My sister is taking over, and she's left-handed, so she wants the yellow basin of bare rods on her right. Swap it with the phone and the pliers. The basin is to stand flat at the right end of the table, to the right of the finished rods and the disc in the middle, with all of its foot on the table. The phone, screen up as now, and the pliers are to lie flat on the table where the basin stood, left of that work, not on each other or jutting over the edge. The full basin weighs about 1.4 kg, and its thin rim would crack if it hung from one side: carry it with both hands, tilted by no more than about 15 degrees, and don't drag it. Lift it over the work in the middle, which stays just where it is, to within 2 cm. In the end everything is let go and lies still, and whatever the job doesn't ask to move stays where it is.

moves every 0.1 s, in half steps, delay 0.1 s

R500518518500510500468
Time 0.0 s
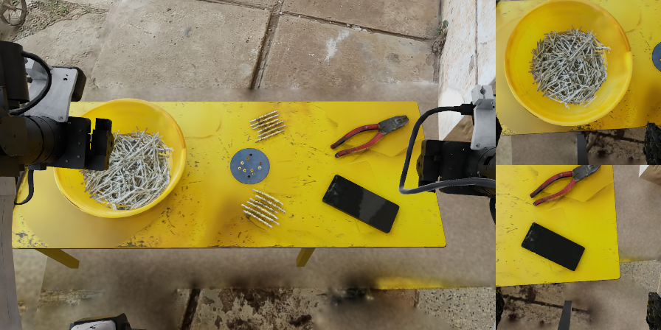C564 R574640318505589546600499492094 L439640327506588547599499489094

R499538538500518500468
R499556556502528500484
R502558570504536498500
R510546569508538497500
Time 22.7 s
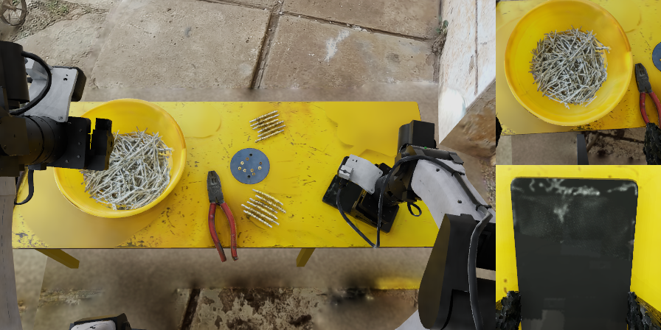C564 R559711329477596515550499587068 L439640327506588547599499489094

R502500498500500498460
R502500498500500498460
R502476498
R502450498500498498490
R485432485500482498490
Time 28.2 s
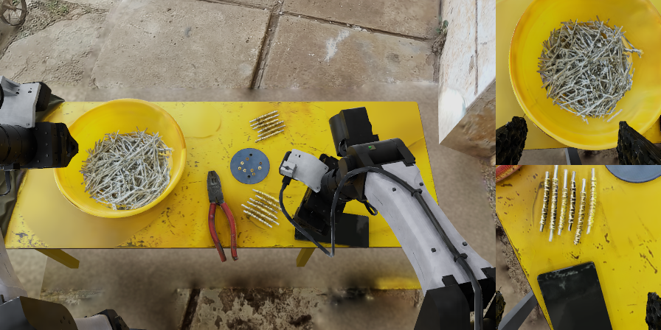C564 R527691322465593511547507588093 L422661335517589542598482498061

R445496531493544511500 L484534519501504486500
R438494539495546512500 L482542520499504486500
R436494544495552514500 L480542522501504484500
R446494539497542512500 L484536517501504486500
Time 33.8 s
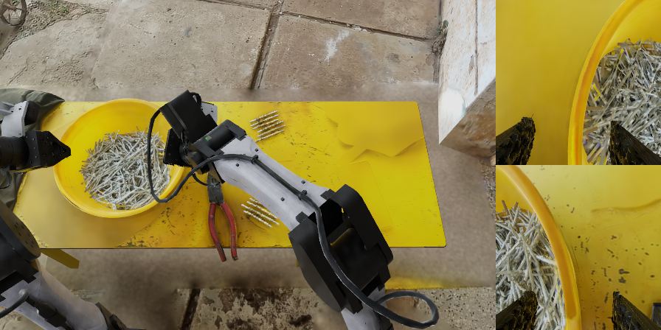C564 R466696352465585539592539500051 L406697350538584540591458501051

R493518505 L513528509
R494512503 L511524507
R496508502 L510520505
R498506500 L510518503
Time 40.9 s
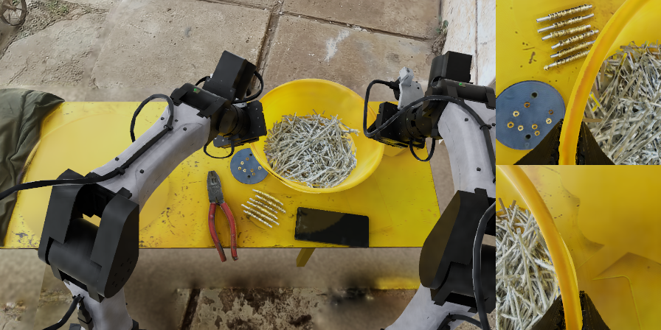C564 R563687358464587532592540495010 L506689358537587531591459505009

R574440527520498498491 L566442528520498504492
R572442523518498498491 L564444524518498504492
R576444523516498499491 L566446522516498503492
R588444528516496499491 L580444527516496503492
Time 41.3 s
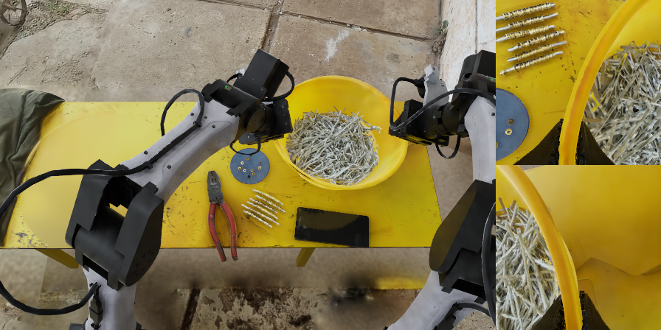C564 R575687360464587533591540495010 L519689360537587532591460504009

R598448525516496497491 L590450524516496501492
R599452517516498497491 L589454518516496503492
R581454513514496499491 L571454513514496503492
R571472513514496499491 L561472514514496505492
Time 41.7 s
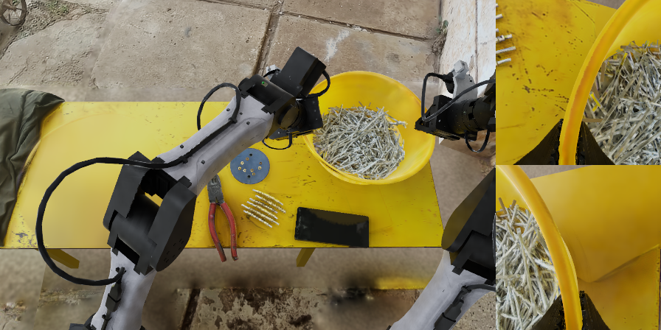C564 R589688363464587534592540496010 L532690363538586533591459503010

R561486514514496499491 L553486513514496505492
R543482512514496499491 L535482513514496505492
R529486513514496499491 L519488514516496503492
R516482518518496498491 L507486517518496504492
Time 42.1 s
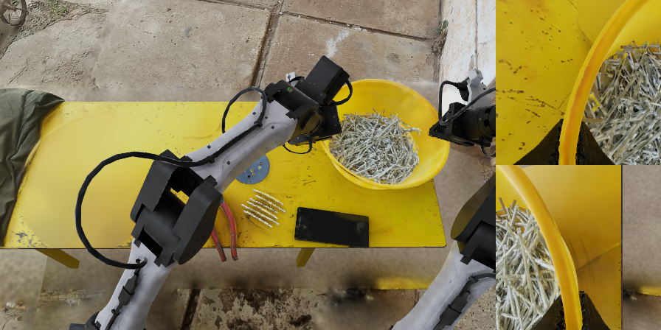C564 R597696362463587532591541495010 L541697362536588531592460505010

R514478519520498498491 L504484520520496502492
R512484517520498498491 L502488520520498502492
R513486515518498498491 L500490518518498502492
R509490511514498497491 L499494512514498503492
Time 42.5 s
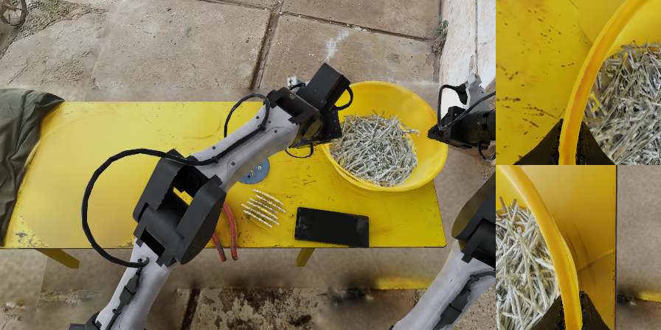C564 R597698364462586535591541497010 L541700363537586535592460503010

R508490505510500497491 L497496506508496503492
R506492501506500499491 L496494502504496502492
R506498499 L496498498504496504492
R506502499 L496504498504496504492
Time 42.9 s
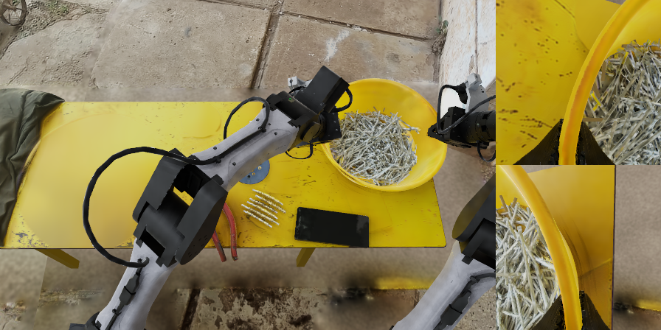C564 R598698365463585538591541499009 L542701365537585537591460501010

R506510499 L496510498504496504492
R506512499 L496514498502496504492
R506512499 L496514500502496504492
R506512499 L494514497502496504492
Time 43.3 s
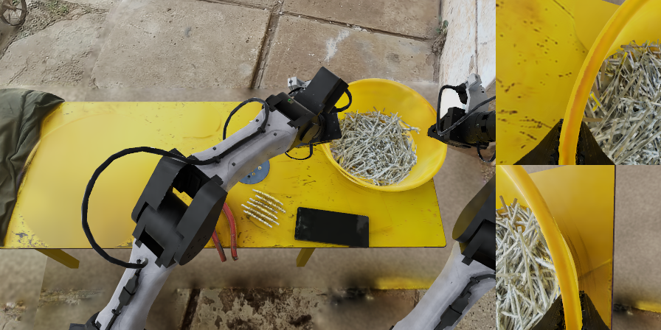C564 R598698365463584539592540499009 L542701365538584538591459501010

R506512499 L496514498502496504492
R506512499 L496514498501496506492
R506512499 L494514497501496506492
R506512499 L494514497501496506492
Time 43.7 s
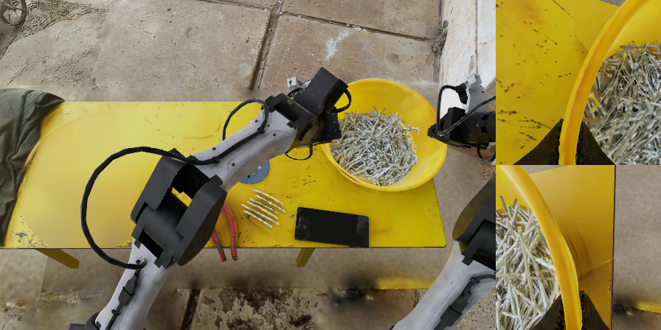C564 R598698365463584539592540500009 L542701365538584538591458501010

R506512499 L494514497501496506492
R506512499 L494514497499496506492
R506512499 L494514497499496506492
R506512499 L494514497499496506492
R506512499 L494514497499496506492
R506512499 L494514497499496506492
R506512499 L494512497501496506492
R506512499502500500540 L494512497499496506540
R506510499502500500540 L494512497499496506540
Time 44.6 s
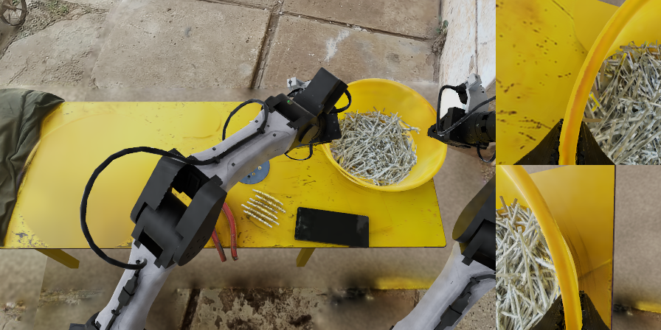C564 R598699365464585539592540499015 L541701365538584539591459501015

R504506496500500502540 L498506498500498504540
R499498494500500504515 L506490503498500496520
R497494492499498506508 L510478503499502492513
R495492493 L510476501499502492500
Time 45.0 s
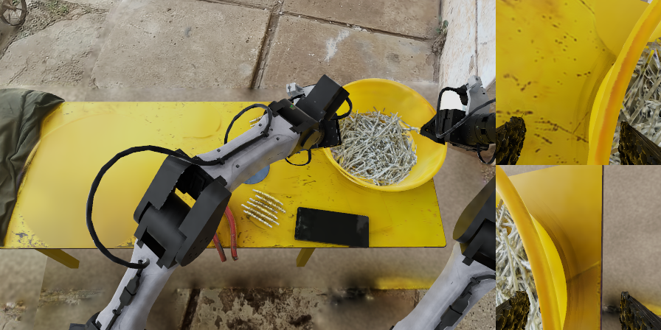C564 R600700365466585540593538499061 L539705364532586540594465502065

R501474484 L501454490499502492500
R506454474 L490430481499502492500
R517426463500496500500 L484414472503514492500
R522402456503496494500 L481394468509528493500
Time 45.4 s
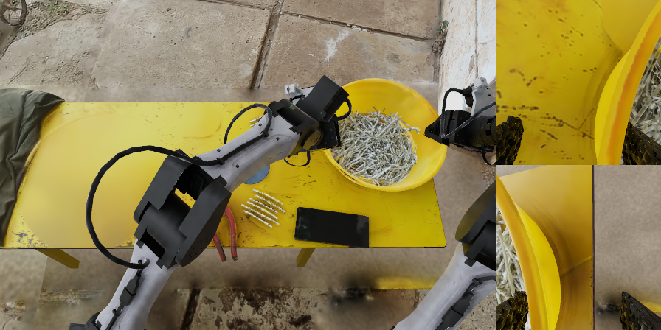C564 R603698363467585540593538497061 L538704362530588538594467502066

R513390445503494486500 L485394466513540493500
R506378436504494480500 L493404469513544493500
R499382444506492478500 L495428471509540493500
R492396437504492478500 L493444467509542495500
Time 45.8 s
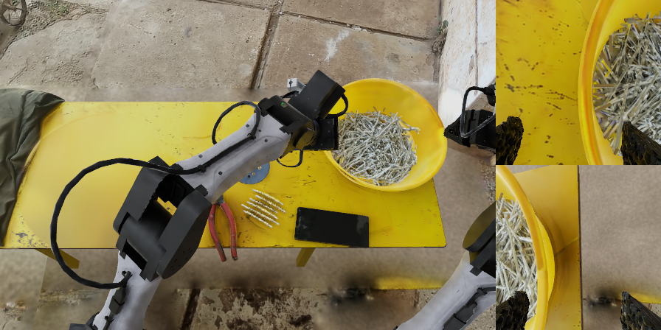C564 R608688358473586542595532496061 L536695358535586537594468486066

R487418426498494482500 L490448459508548497500
R485436424495494484500 L492448455512552495500
R486436432497494486500 L496444453515554493500
R486448451499494490500 L499454450512556495500
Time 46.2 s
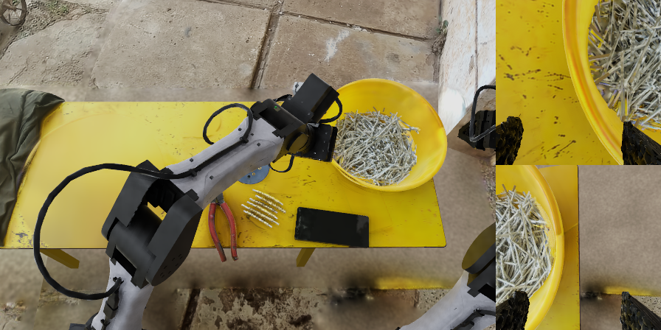C564 R609677350482588544598522497061 L535694352540586531589473463066

R485462464499494494500 L501468446512558497500
R482476472496494498500 L503478444510560497500
R480480474496494500500 L505480442512560497500
R480478476498494500500 L511476445512560495500
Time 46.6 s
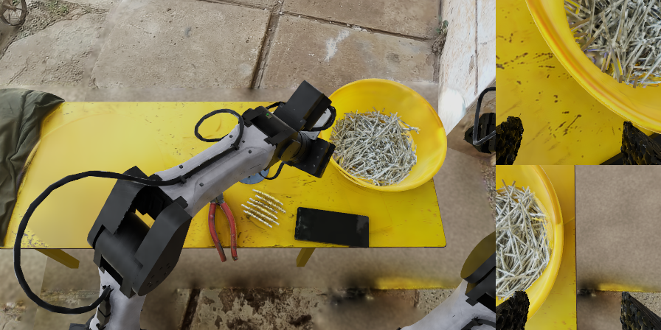C564 R609675349484588544598519497061 L533695346542587524579478443066

R480478478498494500500 L513468447515558491500
R484478482498494500500 L517458447515560489500
R489482489 L521458444515560489500
R494490495 L523458442515562489500
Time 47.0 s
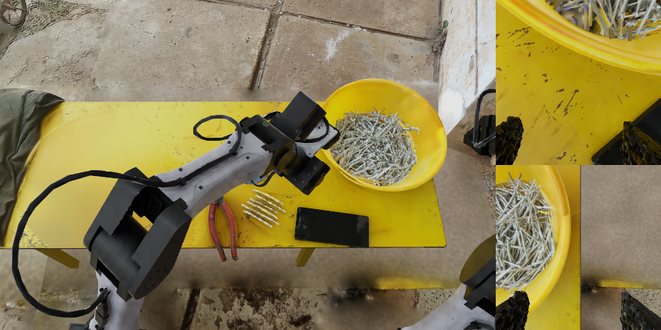C564 R607673346483589542598520499061 L532699340544589516561484422066

R498494500 L520464438513562491500
R502492504 L516468435513560491500
R501492506 L514468435511560493500
R503492506 L512470435511560493500
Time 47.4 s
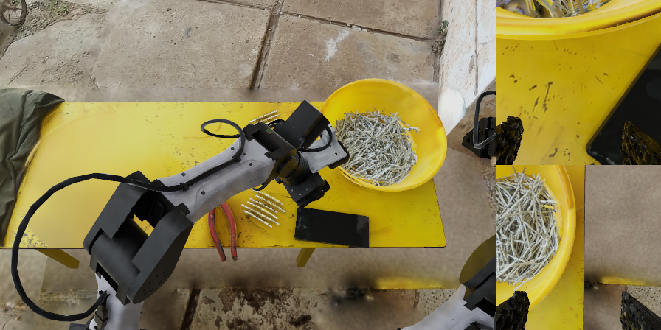C564 R606673345482589541598520499061 L533701333544589508538490408066

R503494506 L514468437511560493500
R502496504 L510470437509556493500
L509470441507552493500
L509468447505544490500
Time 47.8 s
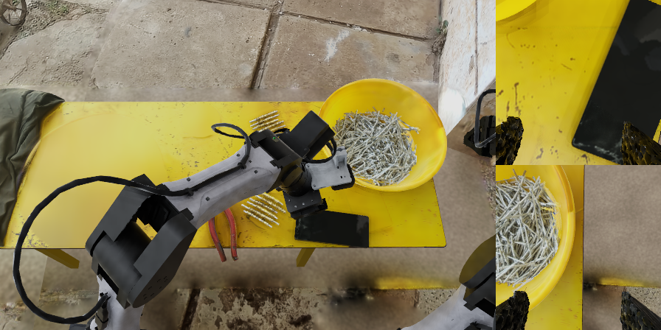C564 R607672345483589542598519500061 L534703327542591502513496401066

L508464459501532488500
L507464463499526488500
L507464463499524488500
L508464459499524490500
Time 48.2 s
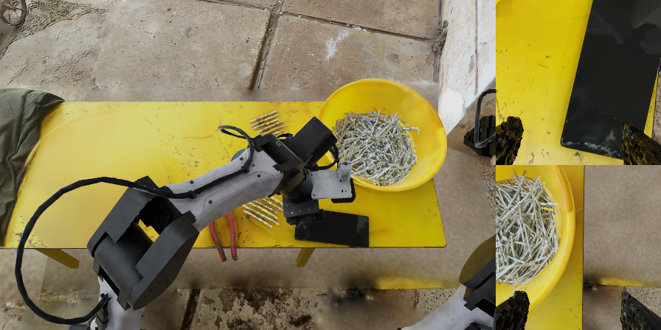C564 R607672345483589542598519500061 L534704324541591499501499400066

L508466457499524490500
L508464457499524490500
L507464465497518490500
L507460470495514488500
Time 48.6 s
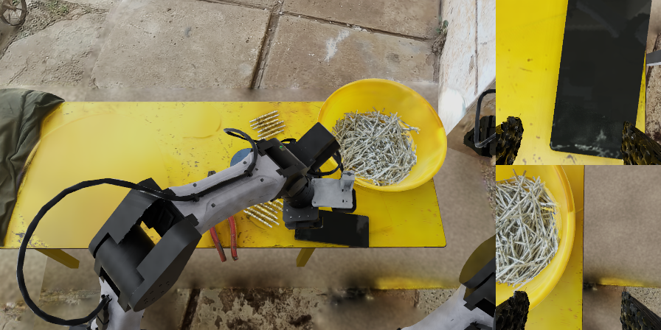C564 R607672345483589542598519500061 L534705321540592497491500400066

L506458476495510488500
L508458477495506488500
L508458479495506488500
L508458479493504485500
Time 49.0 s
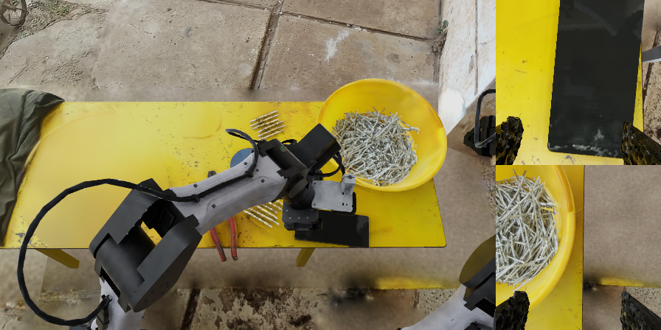C564 R607672345483589542598519500061 L534704321540592496489501401066

L508464481495504488500
L505476484495504491500
L503494490494502495500
L501504494
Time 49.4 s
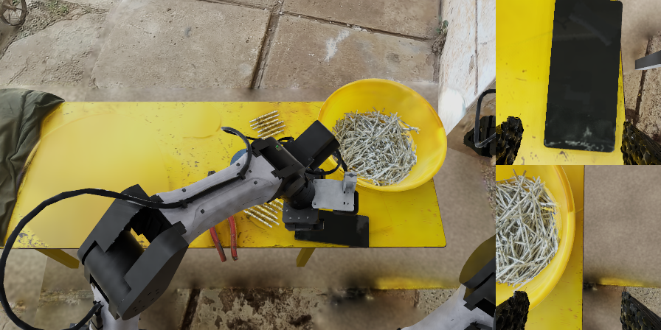C564 R607672345483589542598519500061 L535699318545589494488499401066

L500506498
L500506500
L500506502
L500504502
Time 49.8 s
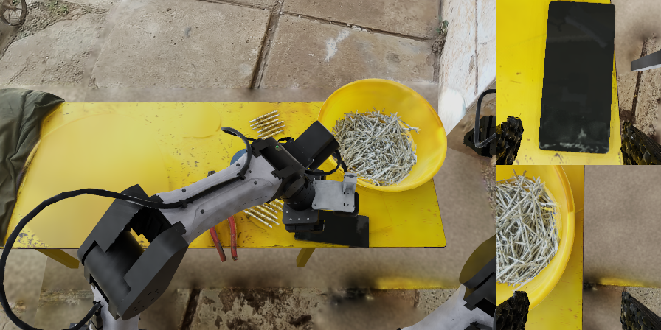C564 R607672345483589542598519500061 L535699318545589492487498401066

L500504502
L500504502
L500504502
L500504502
L500504502
L500504502
L514524499502502502528
L526538496502502502528
L528542497502502502515
L530548501
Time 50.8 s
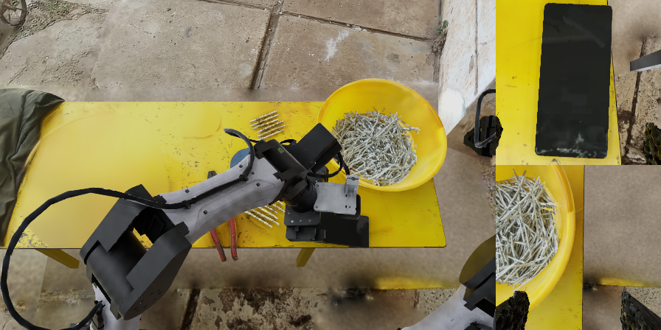C564 R607672345483589542598519500061 L537700316545589491485498401094

L528544507502500500500
L525542510
L523538510
L521532508
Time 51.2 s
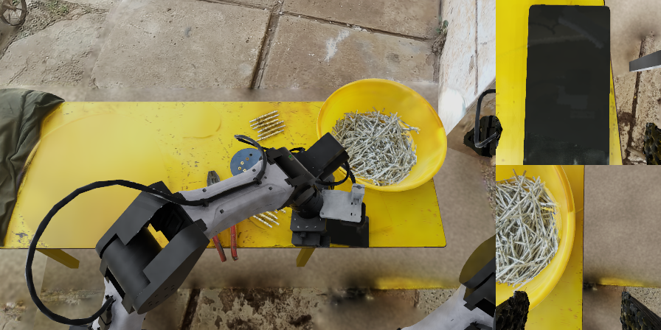C564 R607672345483589542598519500061 L540706315544589490483497401094

L519528508
L517528508
L515532507
L515534507
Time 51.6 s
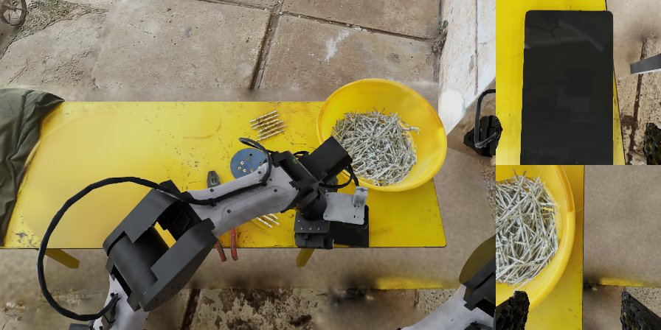C564 R607672345483589542598519500061 L542708315545589490483498402094

L511530509
L509526509
L507520509
L505518509
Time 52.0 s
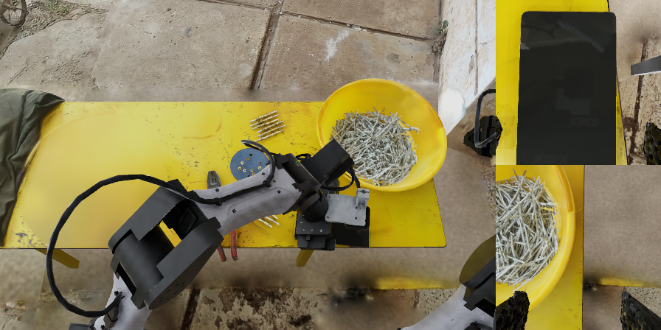C564 R607672345483589542598519500061 L543710315545589490483498402094

L505518509
L505518509
L503516508
L501510506
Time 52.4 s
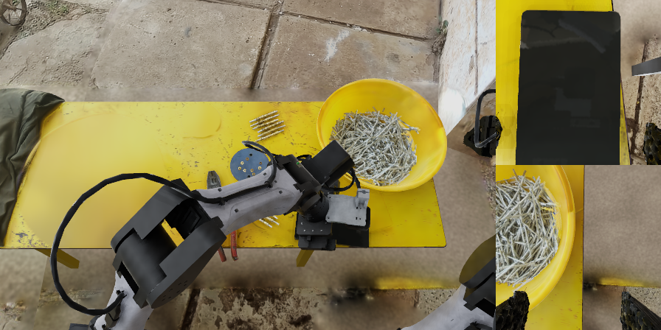C564 R607672345483589542598519500061 L543712315545589490484497401094

L501502506
L502498504
hold
hold
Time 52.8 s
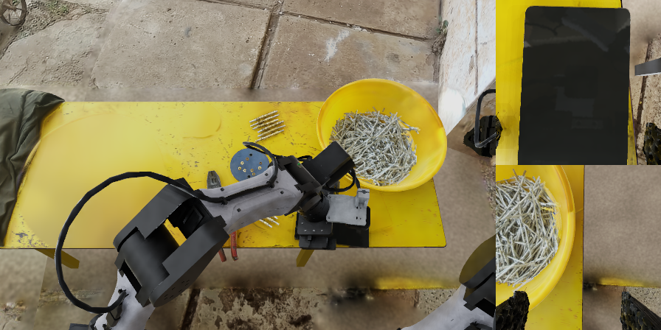C564 R607672345483589542598519500061 L543712316545589492485499401094

hold
L500500500500500500460
L500500500500500500460
L500498500500500500460
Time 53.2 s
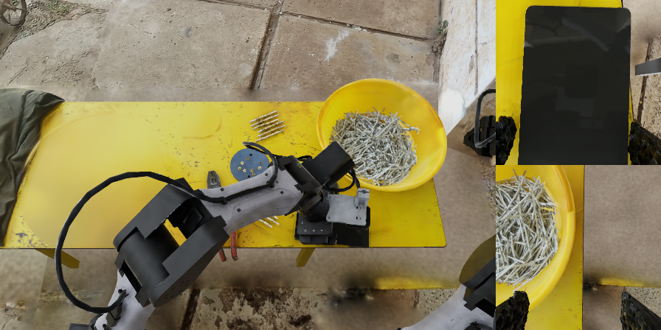C564 R607672345483589542598519500061 L543712316545589492485499401069

L500500498500500500460
L500500498500502500460
L500500500500500500460
L500474500
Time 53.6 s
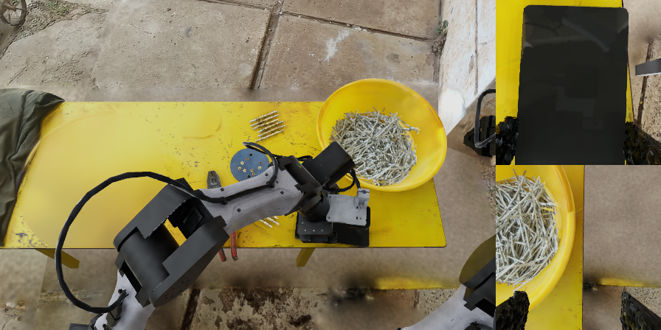C564 R607672345483589542598519500061 L543712316545589492485499401069

L500450500500498500490
L484416505500486500490
L471384511500476498490
L448384519502468496490
L433388530507466491490
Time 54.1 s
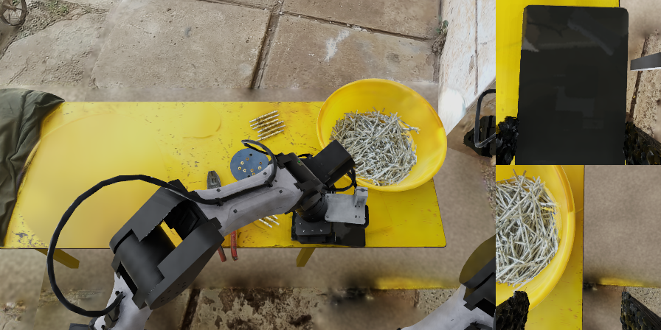C564 R607672345483589542598519500061 L540707315541591493492496400069

L416412537507464491490
L427444531502470496490
L429462532502472496490
L427466529505472494490
